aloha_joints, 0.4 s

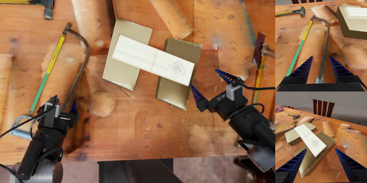R joints 3 -45 15 -142 -25 52 -74, 380 -141 139, 75 43 -50, 49 -87 0, 103. L joints 29 31 9 -123 47 37 109, 318 329 15, 76 -17 -63, -21 -98 1, 63. Camera 297 200 850, 6 -16 -99, -1 -99 15
[0.512, 0.532, 0.154, -2.142, 0.829, 0.652, 1.895, 0.61, 0.048, -0.784, 0.268, -2.476, -0.443, 0.899, -1.288, 0.99]

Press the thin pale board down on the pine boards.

[0.532, 0.544, 0.204, -2.232, 0.821, 0.724, 1.839, 0.74, 0.046, -0.783, 0.268, -2.477, -0.443, 0.899, -1.288, 1.00]
